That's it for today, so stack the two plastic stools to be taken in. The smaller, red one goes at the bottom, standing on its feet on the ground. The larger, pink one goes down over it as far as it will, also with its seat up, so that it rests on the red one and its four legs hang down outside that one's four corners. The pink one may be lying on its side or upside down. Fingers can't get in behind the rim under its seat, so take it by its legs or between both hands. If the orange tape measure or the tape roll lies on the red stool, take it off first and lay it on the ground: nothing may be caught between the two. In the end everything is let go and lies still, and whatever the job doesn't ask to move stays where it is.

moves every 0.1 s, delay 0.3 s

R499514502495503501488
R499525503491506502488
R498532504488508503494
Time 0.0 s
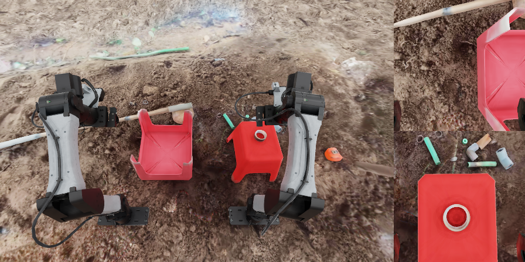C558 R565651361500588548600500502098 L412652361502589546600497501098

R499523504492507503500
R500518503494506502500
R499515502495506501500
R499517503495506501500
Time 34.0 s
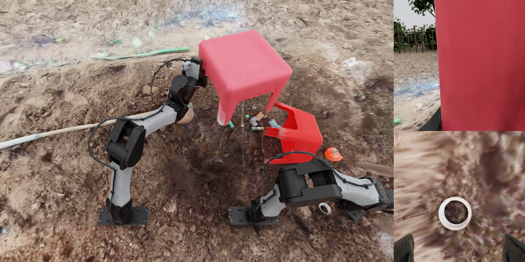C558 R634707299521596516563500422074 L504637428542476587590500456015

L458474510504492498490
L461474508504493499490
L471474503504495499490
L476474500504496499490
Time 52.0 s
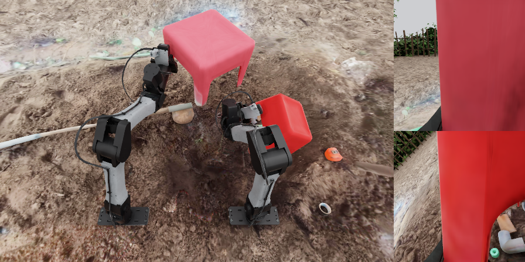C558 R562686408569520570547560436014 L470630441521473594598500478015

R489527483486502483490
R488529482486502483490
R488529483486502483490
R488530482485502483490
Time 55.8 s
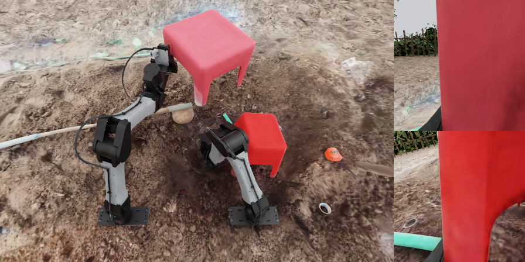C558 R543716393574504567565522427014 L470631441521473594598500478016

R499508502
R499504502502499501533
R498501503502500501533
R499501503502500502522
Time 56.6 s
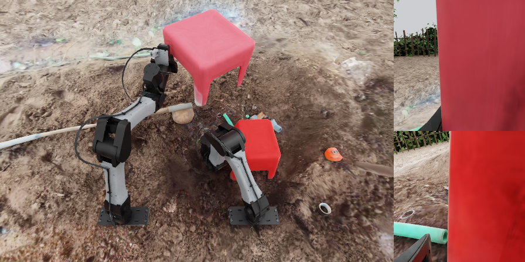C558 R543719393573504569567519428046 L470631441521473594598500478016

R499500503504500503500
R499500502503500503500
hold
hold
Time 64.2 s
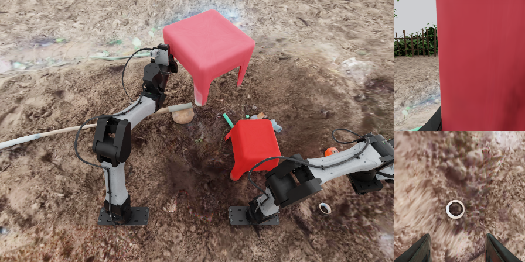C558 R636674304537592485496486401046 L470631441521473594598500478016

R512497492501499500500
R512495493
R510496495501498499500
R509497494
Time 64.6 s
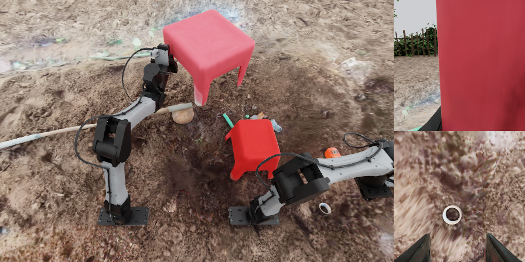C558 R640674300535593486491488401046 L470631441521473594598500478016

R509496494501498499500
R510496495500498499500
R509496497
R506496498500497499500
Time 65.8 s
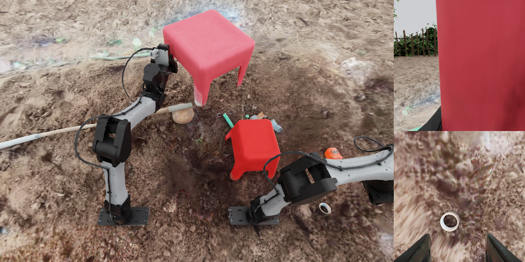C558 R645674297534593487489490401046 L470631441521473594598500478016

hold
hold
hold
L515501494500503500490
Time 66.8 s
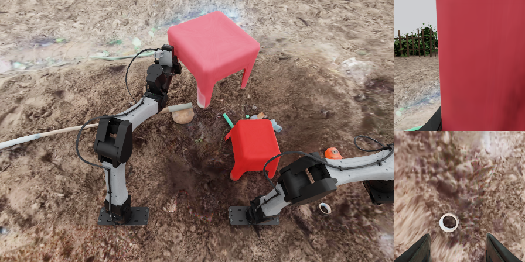C558 R645674297534593487491490401046 L477630439526473593596500474016

L539506477499508501490
L539506476499508501490
L538505474499508501490
L537505473500508501490
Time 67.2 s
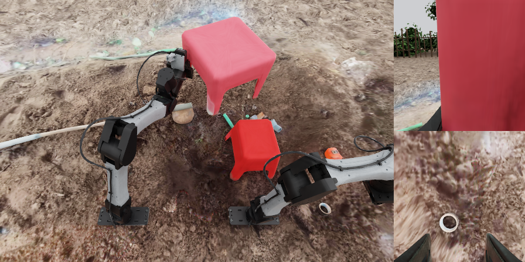C558 R645674297535593487491490401046 L491631433535473590593501464016

L535504473500508501490
L535502471500508501490
L535502470500509501490
L534502469500509501490
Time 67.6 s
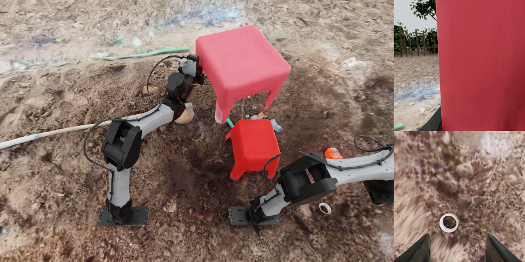C558 R645674297535593487491490401046 L504633426544474586589501455016

L533501468500509501490
L533500466500509501490
L531499466501508501490
L530499464501508501490
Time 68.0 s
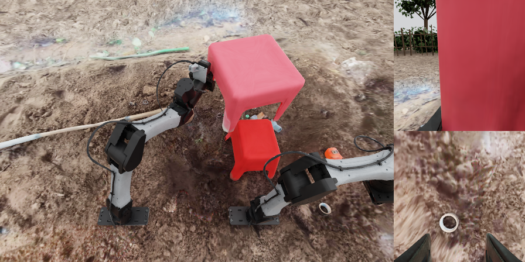C558 R645674297535593487491490401046 L516634418551475582585501447016

L529499463501509501490
L526497465501508500490
L522499467502507500490
L518502471502506500490
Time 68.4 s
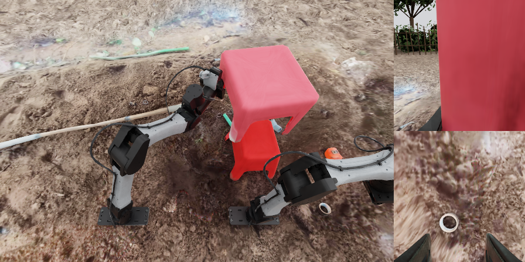C558 R645674297535593487491490401046 L527636408559476577579501439016

L514505476501505500490
L508509483501503501490
L504511489
L503513492
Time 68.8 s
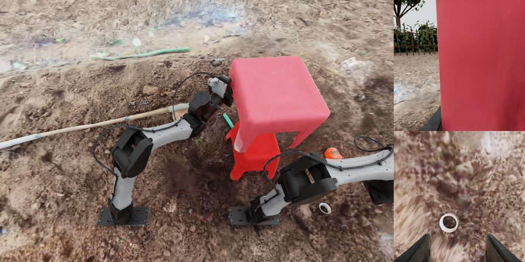C558 R645674297535593487491490401046 L535637399565476572574501433016

L503514494
L504515494500501502490
L505517494
L506519494
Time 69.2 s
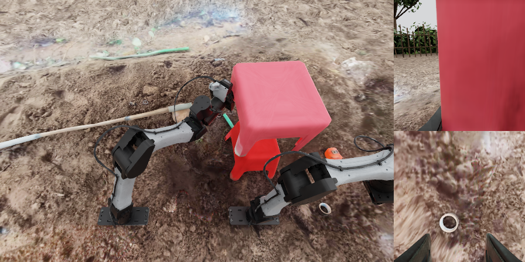C558 R645674297535593487491490401046 L536639397566474570573501432016

L506521494499502503490
L506520495499501503490
L506519497499501503490
L506517497499501503490
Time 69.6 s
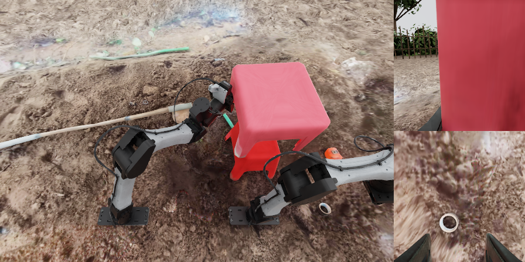C558 R645674297535593487491490401046 L536640396566473570573501431016

L507518497499501503490
L507518498498501503490
L507518498498501503490
L506518499498501503490
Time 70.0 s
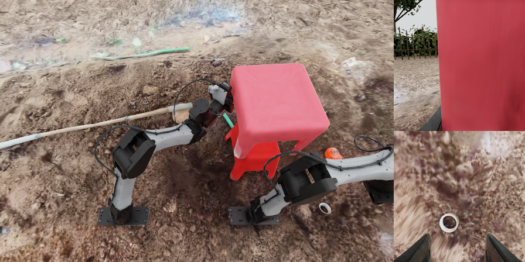C558 R645674297535593487491490401046 L536640395567472569572501431016

L504514499499500503490
L502506500
hold
L499496500
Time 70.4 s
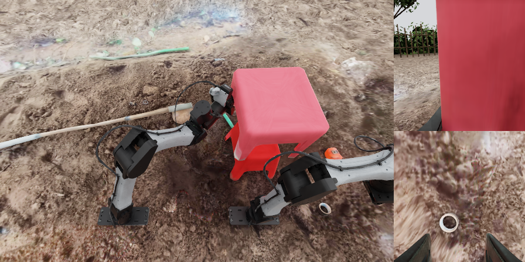C558 R645674297535593487491490401046 L537644395568475569572502430016

L499496500
L499496500
L499496500
L499496500
L499496500
L499496500
L499497500
L499496500
L500511500500500498490
L500527500499500497490
L502541501497500499490
L504562504494500503490
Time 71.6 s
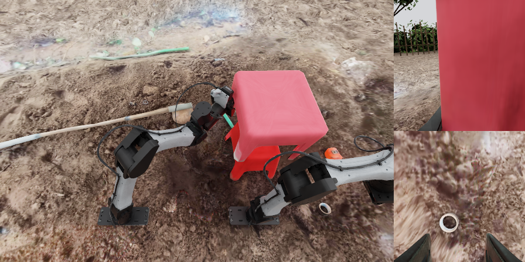C558 R645674297535593487491490401046 L538645395568475569572503430016

L503568506494500504490
L501565505494499503490
L500547504495499502490
L499545504496500502490
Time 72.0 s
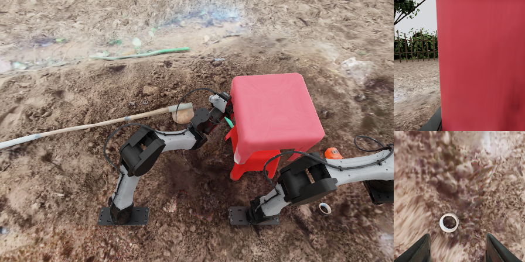C558 R645674297535593487491490401046 L538652394567470568572501430016

L498545503497500501490
L498552504496500501490
L500550503495500503490
L499547503495500503490
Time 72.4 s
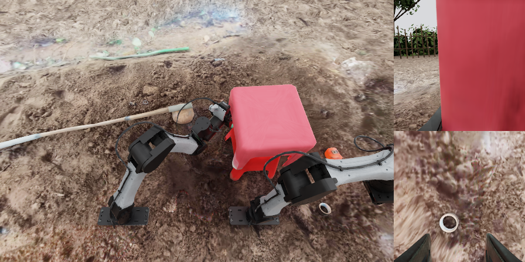C558 R645674297535593487491490401046 L538664395567471568572501430016

L498538502496500502490
L497532502497500501490
L498532502496500502490
L498530502496500502490
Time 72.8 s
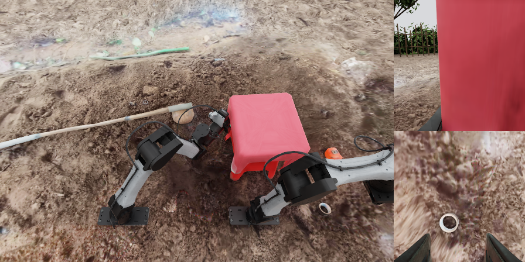C558 R645674297535593487491490401046 L538676395567472569572501430016

L498527502496500502490
L498523502497500501490
L498522502497500501490
L498522502497501501490
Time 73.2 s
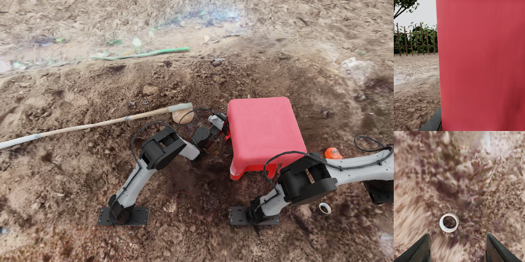C558 R645674297535593487491490401046 L538682395567472569572501430016

L498521502497501501490
L498517502
L498514502
L498511502
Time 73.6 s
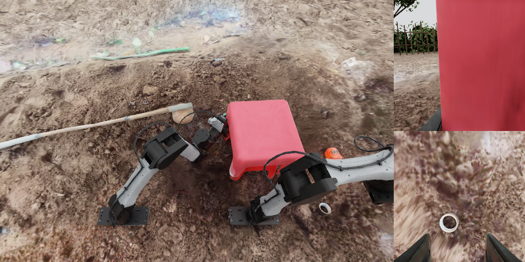C558 R645674297535593487491490401046 L538686395567473569572501430016

L498511502
L498511502
L498510502
L498510502
L498507502
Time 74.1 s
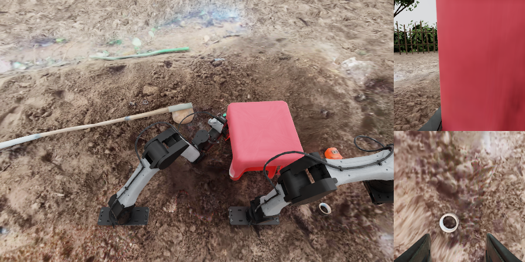C558 R645674297535593487491490401046 L538687395567473569572501430016

L498505502
L498503502
L499503501
L500503500
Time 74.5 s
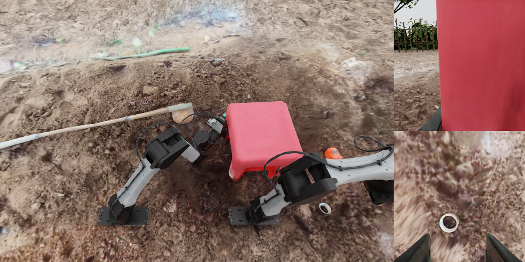C558 R645674297535593487491490401046 L538689395567474569571499430016

L500502499
L500502499
L500502500
L500502499
L500502499
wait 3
L500501500500499501518
L500501500500499501518
L501501500500500501514
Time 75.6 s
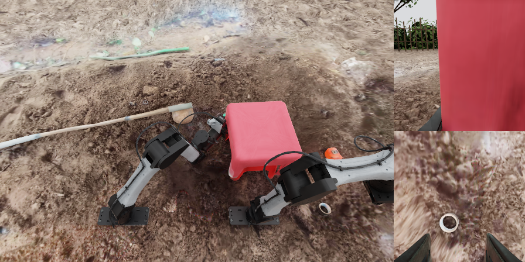C558 R645674297535593487491490401046 L537689395567474569571499430016

L501503499
L501503500
L501502500
L491507490498499504500
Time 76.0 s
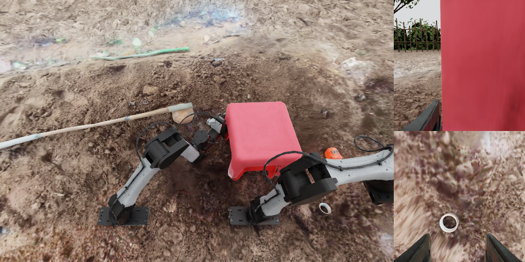C558 R645674297535593487491490401046 L537689395567474569571498430032

L481511479495499507500
L477506475495500507500
L479488478498499503500
L481483480499500501500
L478485481499500501500
L476486484499501501500
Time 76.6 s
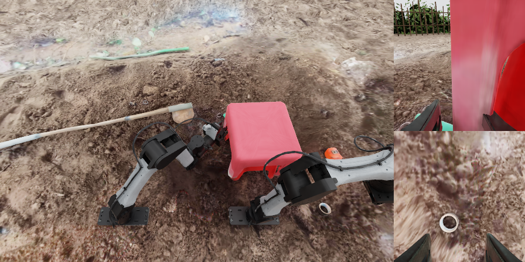C558 R645674297535593487491490401046 L530698390569487571572499430032

L483484490
L487479497502502498538
L487479504502502497538
L486479506502502497517
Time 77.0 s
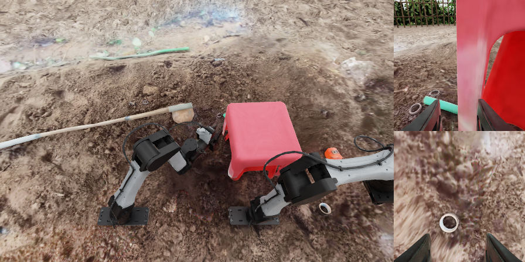C558 R645674297535593487491490401046 L523698383569493572572500430032

L489480505501503497500
L493482502501503498500
L494483502501503498500
L494484501501503498500
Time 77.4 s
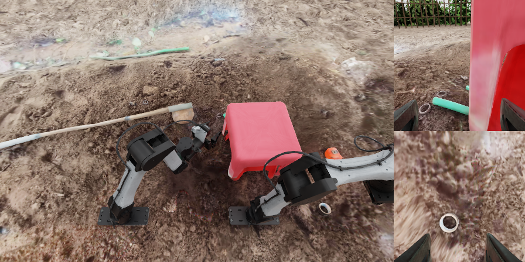C558 R645674297535593487491490401046 L518695384569493572572500431069

L494485502501503498500
L494485502501503498500
L496486501501503498500
L498488499501502498500
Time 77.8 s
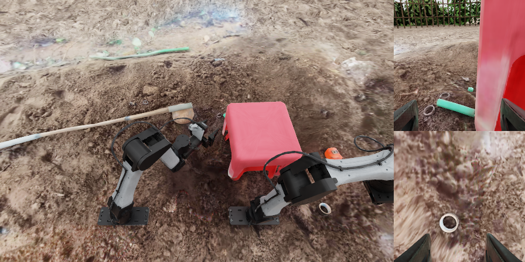C558 R645674297535593487491490401046 L516693386570493571571499430070

L500489498501502498500
L500489498
L501489498
L500489498
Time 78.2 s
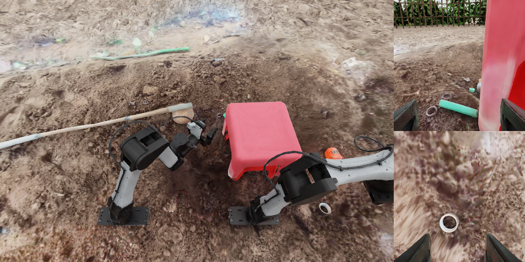C558 R645674297535593487491490401046 L514692386570493571571499429070

L500490499
L500494500
hold
hold
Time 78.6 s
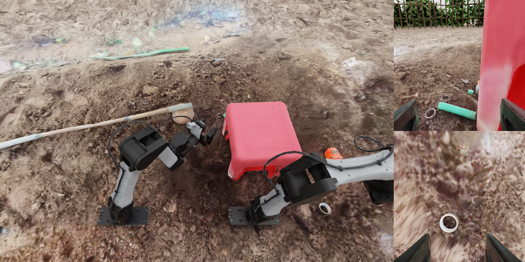C558 R645674297535593487491490401046 L515691386571492570570499429070

hold
hold
hold
hold
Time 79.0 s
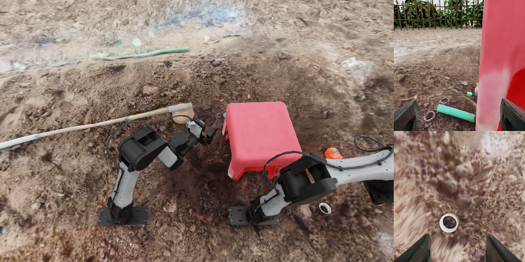C558 R645674297535593487491490401046 L515690386571491569570498428070

hold
hold
hold
hold
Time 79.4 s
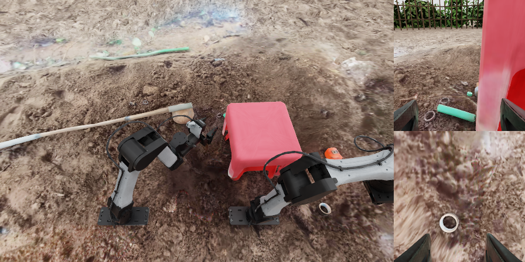C558 R645674297535593487491490401046 L515690386571491569570498428070

hold
hold
hold
hold
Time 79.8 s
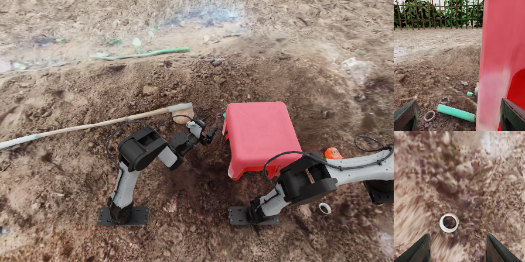C558 R645674297535593487491490401046 L515690386571491569570498428070

done
